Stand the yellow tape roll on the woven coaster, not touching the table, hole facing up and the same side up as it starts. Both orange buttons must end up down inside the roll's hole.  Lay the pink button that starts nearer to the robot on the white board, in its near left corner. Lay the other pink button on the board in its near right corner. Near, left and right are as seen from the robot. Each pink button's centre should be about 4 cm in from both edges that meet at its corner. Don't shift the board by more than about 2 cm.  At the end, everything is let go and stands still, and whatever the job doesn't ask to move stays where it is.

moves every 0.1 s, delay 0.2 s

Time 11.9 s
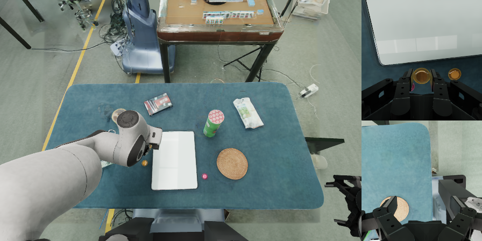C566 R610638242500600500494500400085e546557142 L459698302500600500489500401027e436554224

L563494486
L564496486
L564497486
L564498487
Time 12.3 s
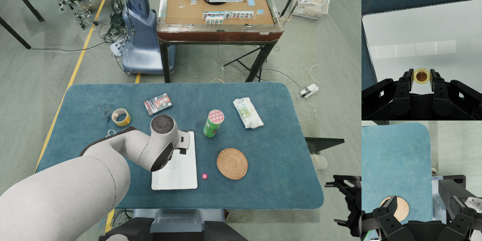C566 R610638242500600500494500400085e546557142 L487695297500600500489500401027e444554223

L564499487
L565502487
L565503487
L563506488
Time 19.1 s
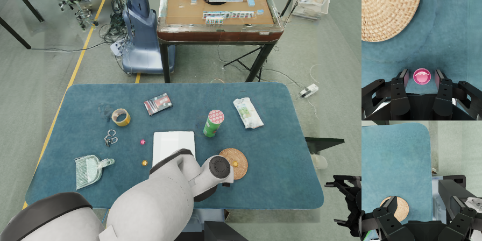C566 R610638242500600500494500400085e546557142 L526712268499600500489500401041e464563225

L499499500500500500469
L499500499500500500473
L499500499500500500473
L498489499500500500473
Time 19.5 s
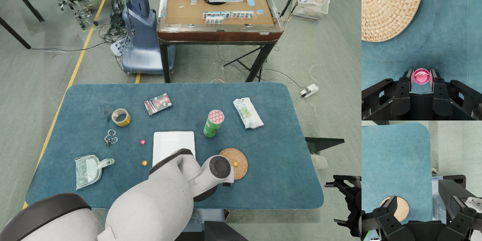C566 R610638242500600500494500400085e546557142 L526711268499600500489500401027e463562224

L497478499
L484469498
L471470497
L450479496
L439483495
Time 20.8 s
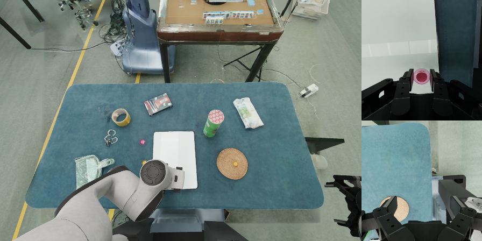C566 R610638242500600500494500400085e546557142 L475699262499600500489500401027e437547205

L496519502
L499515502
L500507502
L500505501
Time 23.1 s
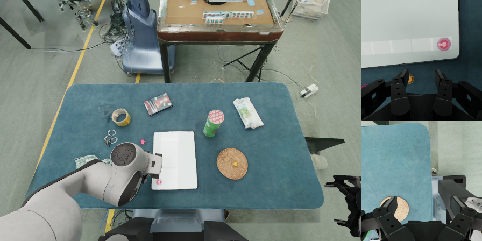C566 R610638242500600500494500400085e546557142 L455695277500600500489500401044e432547205

L493525511
L498518503
L500513502
L500505501
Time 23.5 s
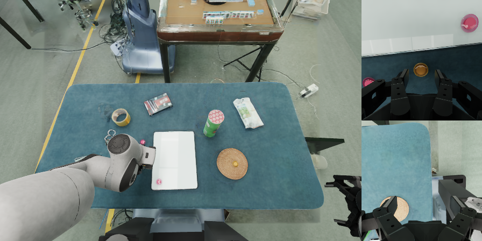C566 R610638242500600500494500400085e546557142 L449705284500600499489499401044e434551218

hold
hold
hold
hold
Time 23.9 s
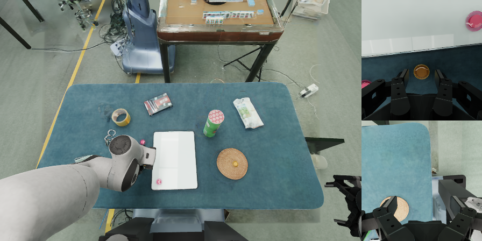C566 R610638242500600500494500400085e546557142 L449708284500600500489500401044e435552222

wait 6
L501504500
L501508500
L501510500
L500510501
L500506502
L500505502
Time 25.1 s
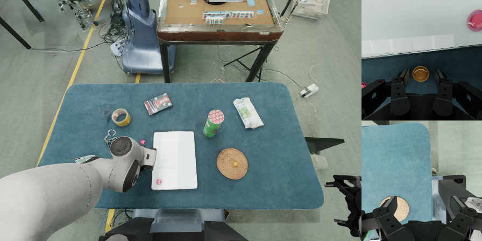C566 R610638242500600500494500400085e546557142 L449710284500600500489500401044e436553224

L500503501500500500460
L500502501500500500460
L500501501500500500460
L500501501500500500470
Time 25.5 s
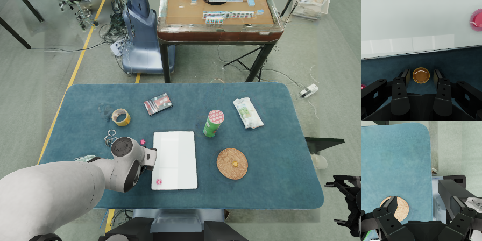C566 R610638242500600500494500400085e546557142 L449711284500600500489500401035e437554225

L500501501499500500473
L500501501499500500473
L502490501500500500473
L504480500
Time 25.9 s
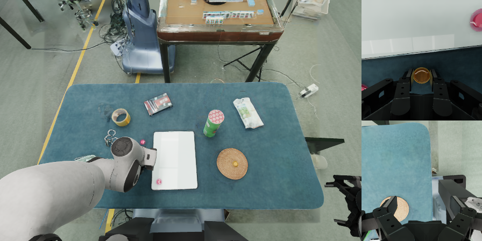C566 R610638242500600500494500400085e546557142 L449711284500600499489499401027e436553224

L522471498
L538471496
L558479496
L565484496
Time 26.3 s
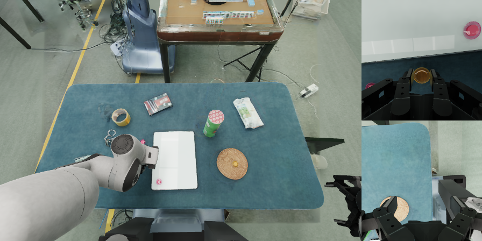C566 R610638242500600500494500400085e546557142 L455703285501600500489500401027e436551218

L567488497
L567490498
L566493499
L567494499
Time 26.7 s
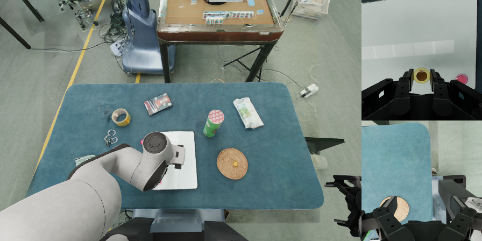C566 R610638242500600500494500400085e546557142 L482697284501600500488500401027e441551215

L568497499
L568500499
L567505499
L566506499
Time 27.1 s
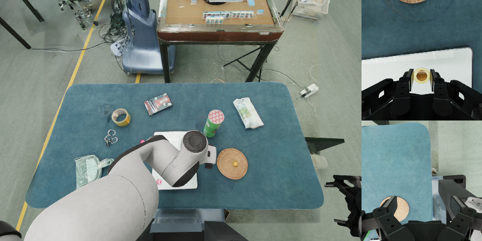C566 R610638242500600500494500400085e546557142 L512695283501600500488500401027e451555220

L562507500
L559508500
L550510501
L544512500
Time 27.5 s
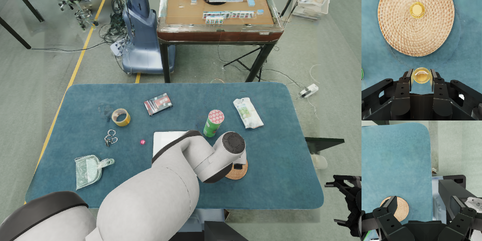C566 R610638242500600500494500400085e546557142 L539698283501600500488500401027e464564226

L530515501
L520518502
L508516502
L504513503
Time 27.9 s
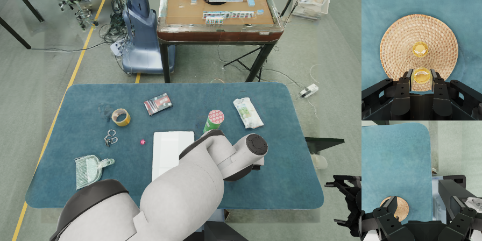C566 R610638242500600500494500400085e546557142 L556704283501600499488499401027e474574230

L501506502
L500504502
L500501501500500501517
L500500501500500501517
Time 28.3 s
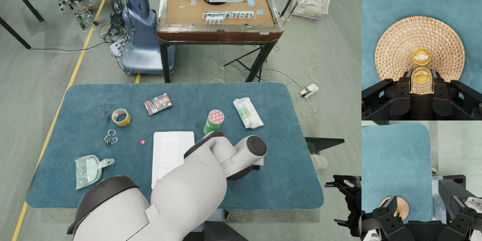C566 R610638242500600500494500400085e546557142 L557709283500600499489499401027e476578232

L500500501500500501517
L500499501501500500510
hold
hold
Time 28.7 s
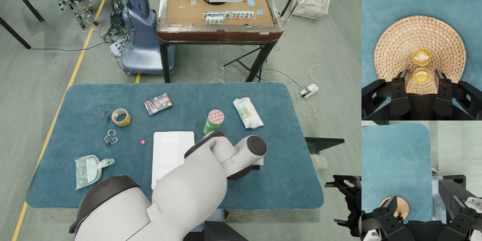C566 R610638242500600500494500400085e546557142 L557710283500600499489499401044e477578232

hold
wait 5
L498490501
L496480501
L478473506
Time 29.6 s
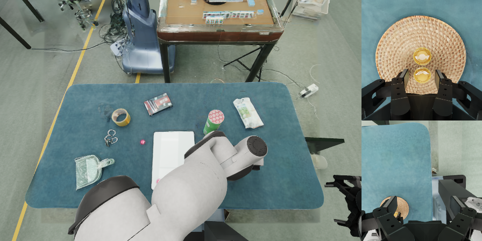C566 R610638242500600500494500400085e546557142 L557709284500600500489500401044e476577231

L463475509
L444483515
L439487516
L436491516
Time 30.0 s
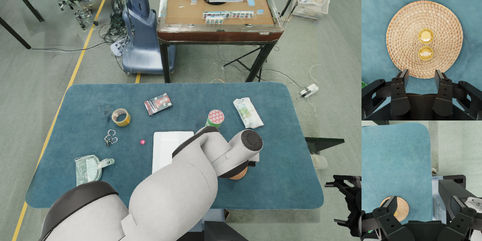C566 R610638242500600500494500400085e546557142 L546699287499600500489500401044e469569229

L437492516
L438493517
L438494517
L438495517
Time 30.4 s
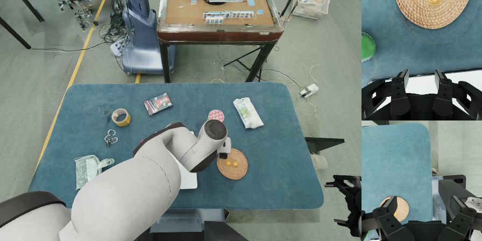C566 R610638242500600500494500400085e546557142 L519695294499600500489500401044e456560226

L437495517
L438497518
L438499518
L438505518
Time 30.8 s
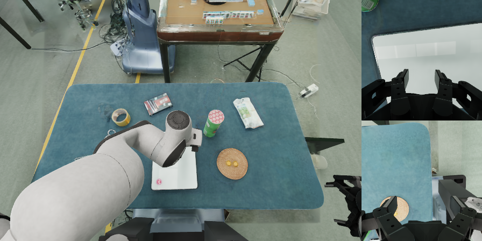C566 R610638242500600500494500400085e546557142 L491693300500600500489500401044e445555224

L438508518
L442511517
L447513517
L457517514
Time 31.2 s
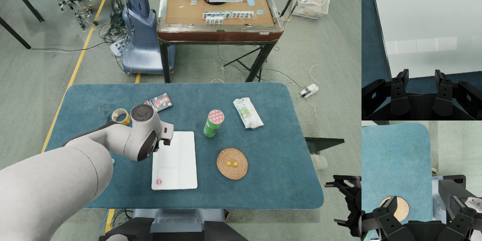C566 R610638242500600500494500400085e546557142 L464694307500600500489500401044e438554225

L464519513
L478520509
L487521507
L496517504
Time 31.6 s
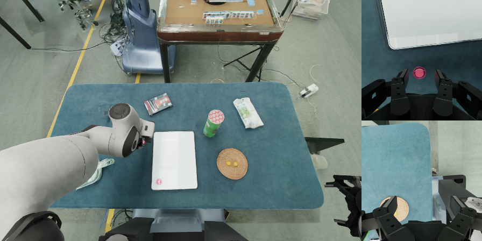C566 R610638242500600500494500400085e546557142 L445701311500600500489500401044e434557230

L500513503
L501505502
L501502501
hold
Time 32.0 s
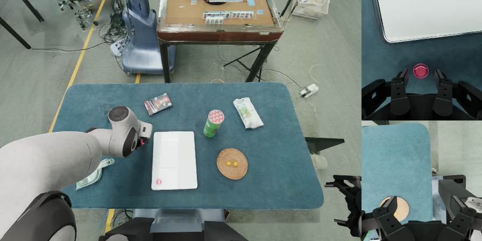C566 R610638242500600500494500400085e546557142 L443707312500600500489500401044e434560235

hold
hold
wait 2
L501504501
L501508501
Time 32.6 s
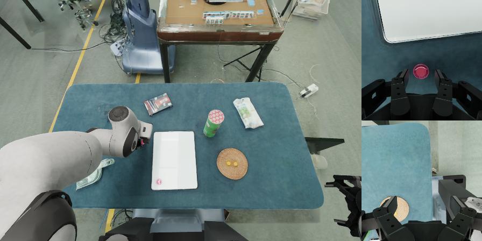C566 R610638242500600500494500400085e546557142 L443708312500600500489500401044e434560236

L501510501
L500509501
L500505501
L500503501
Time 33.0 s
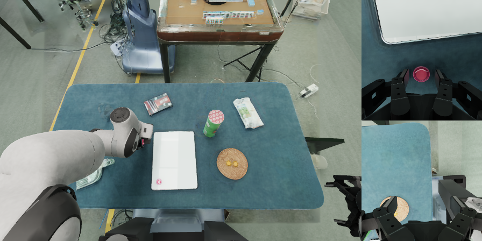C566 R610638242500600500494500400085e546557142 L443711312500600500489500401044e434561238

L500502501500500500460
L500501501500500500460
L500501500500500500460
L500500501500500500470
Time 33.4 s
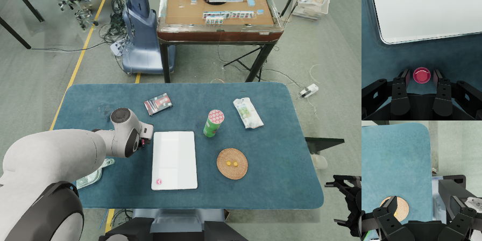C566 R610638242500600500494500400085e546557142 L443712313500600500489500401036e435562239

L500501500500500500473
L500501500500500500473
L502490498500500500473
L503479497
L517469485
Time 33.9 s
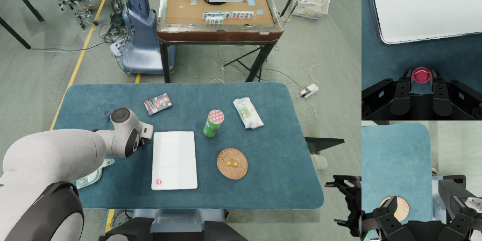C566 R610638242500600500494500400085e546557142 L443711313500600500489500401027e435561237

L528468474
L544477460
L549483456
L552488453
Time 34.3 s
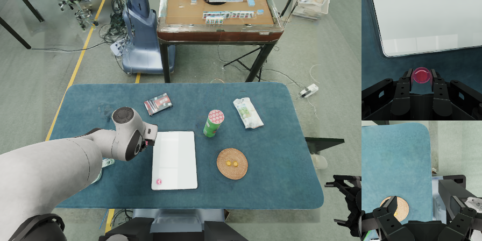C566 R610638242500600500494500400085e546557142 L453701306501600500488500401027e436556228

L552489454
L550494455
L550499456
L548504458
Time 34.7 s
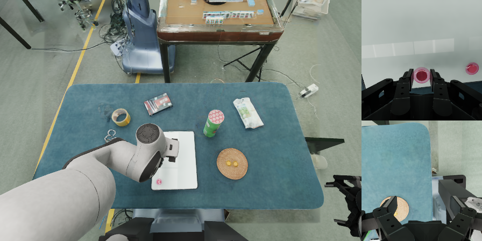C566 R610638242500600500494500400085e546557142 L476696288500600499488499401027e440551217

L546506460
L539509467
L535511472
L524516482
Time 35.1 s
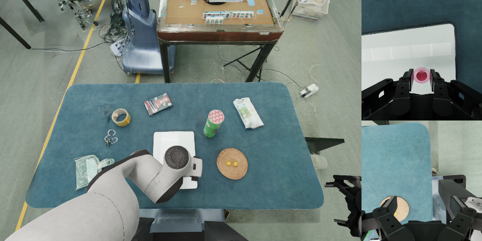C566 R610638242500600500494500400085e546557142 L496698270500600499488499401027e445551213

L517519487
L507518495
L502514499
L500507502
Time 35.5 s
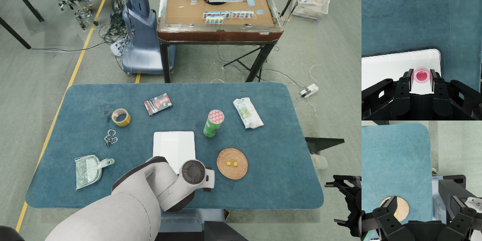C566 R610638242500600500494500400085e546557142 L506705263500600499488499401027e451554217

L500504502
L501501501500500500517
L500500501500500500517
L500500500500500500517
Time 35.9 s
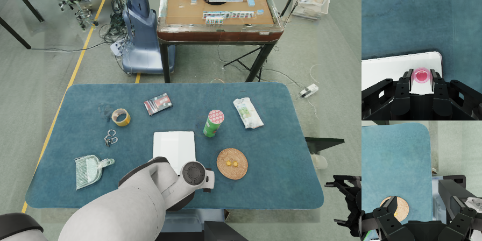C566 R610638242500600500494500400085e546557142 L507709263500600499489499401027e453556220

L500500500500500500510
hold
hold
hold
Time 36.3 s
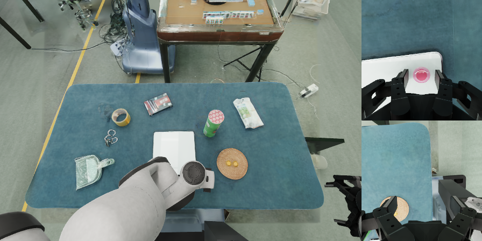C566 R610638242500600500494500400085e546557142 L507709263500600499489499401045e453556219

L498489502
L496478503
L480470514
L467470524500499501500
L453477536
L450481540500498500500
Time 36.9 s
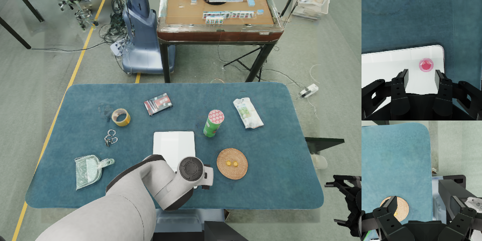C566 R610638242500600500494500400085e546557142 L502700267500600500489500401045e447552214

L448484541
L448486541499499500500
L449486541499498501500
L451487542
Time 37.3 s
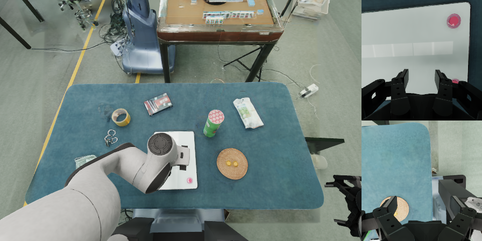C566 R610638242500600500494500400085e546557142 L480692284500600500492500400045e439549211

L449488542500498500500
L449490542
L449491543499498500500
L450492543
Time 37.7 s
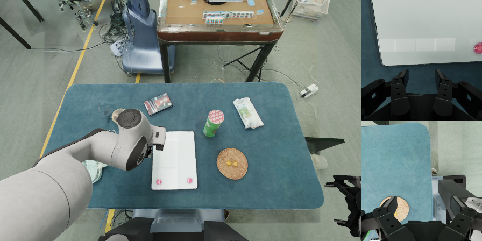C566 R610638242500600500494500400085e546557142 L458687301500600500495500400045e434549214

L450496544499499501500
L449500544500498500500
L452505542
L454508540499498500500
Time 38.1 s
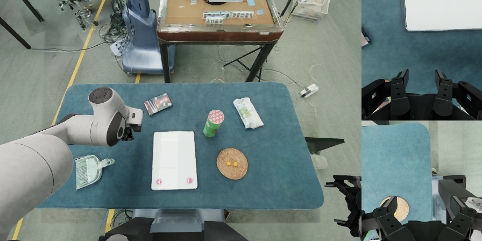C566 R610638242500600500494500400085e546557142 L435684318500600500498500400045e430553223

L463512533
L469515529499499500500
L481518518
L487520511
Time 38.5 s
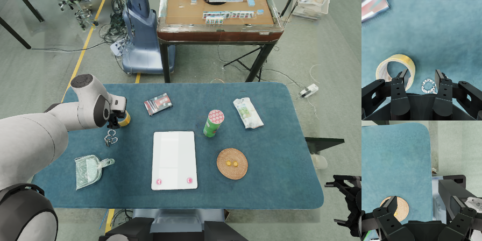C566 R610638242500600500494500400085e546557142 L416688333500600500501500400045e427559235

L496516505
L499512502
L500505501
hold
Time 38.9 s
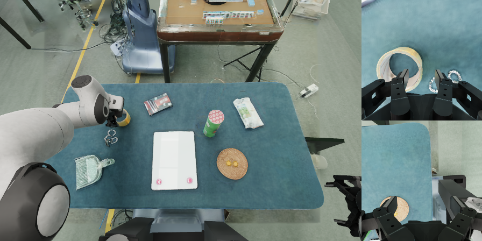C566 R610638242500600500494500400085e546557142 L411696337500600499501499400045e426565242

hold
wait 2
L499504501
L498509502
L498515502
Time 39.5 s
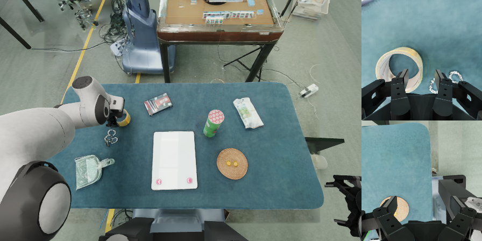C566 R610638242500600500494500400085e546557142 L411697337500600499501499400045e425566244

L499517502
L501515501
L501513501
L500508500
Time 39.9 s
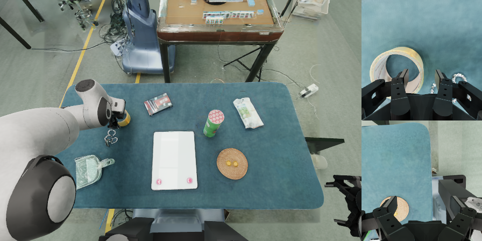C566 R610638242500600500494500400085e546557142 L411703337500600499501499400045e425568246

L499505501
L500502501500499500460
L500501501500499500460
L500501500500500500460
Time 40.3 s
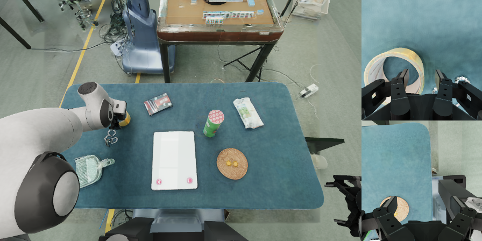C566 R610638242500600500494500400085e546557142 L411706338500600499501499400043e425570248

L500500500500500500469
L500500500500500500479
L500500500500500500489
L500500500500500500492
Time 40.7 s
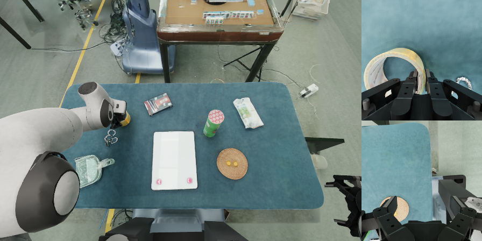C566 R610638242500600500494500400085e546557142 L411706338500600499502499400010e425570248

L500500500500500500492
L502489499500500500492
L504479498
L520471489500501500492
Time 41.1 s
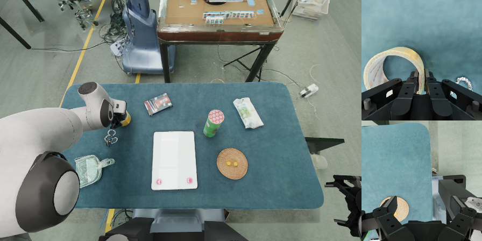C566 R610638242500600500494500400085e546557142 L411706338500600499502499400008e425569247

L533471481
L551480473500503501492
L556485471500503501492
L559490469500503500492
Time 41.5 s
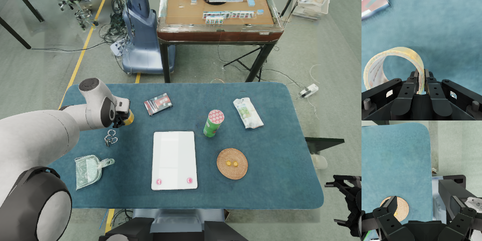C566 R610638242500600500494500400085e546557142 L421695334501600499500499400008e428563240

L558491470500503500492
L558492470500503501492
L558493471501503501492
L559495471
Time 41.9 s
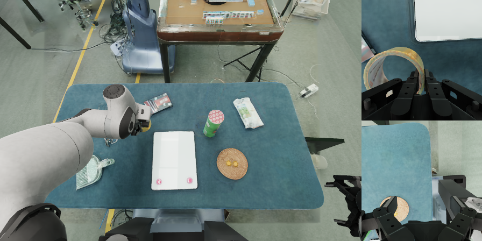C566 R610638242500600500494500400085e546557142 L447691322501600499495499400008e434557231

L557496470500502500492
L558495471500503500492
L559495471500503500492
L558495471500503501492
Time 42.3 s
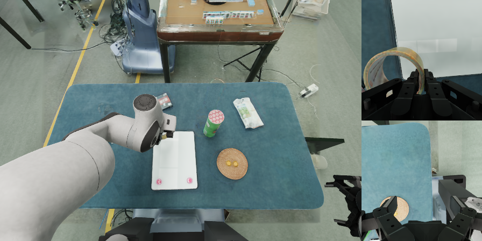C566 R610638242500600500494500400085e546557142 L473689311501600499490499400008e440554225

L558496471500503501492
L558496473500503501492
L559497473
L559499473500502501492
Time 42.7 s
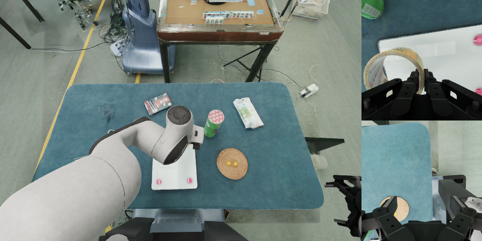C566 R610638242500600500494500400085e546557142 L500687299500600499485500401008e446554221

L559499473500503501492
L559501473500503501492
L559502474
L556506475500502500492
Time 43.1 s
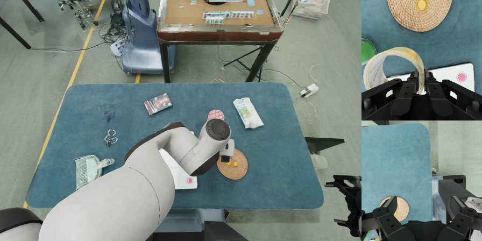C566 R610638242500600500494500400085e546557142 L526687287500600499481499402008e454557222

L552509476500503500492
L542515481
L535518485501502501492
L523520491
